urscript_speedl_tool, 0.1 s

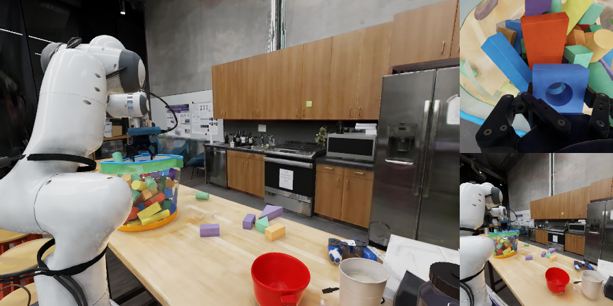R -416 212 1030, 0 100 -2, -89 -1 -46, 74. Camera 459, -1 16 99, 100 3 0

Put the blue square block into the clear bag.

speedl(in_tool([0.000, -0.001, 0.003, 0.00, 0.00, 0.00]), a=5)
rq_move(156)
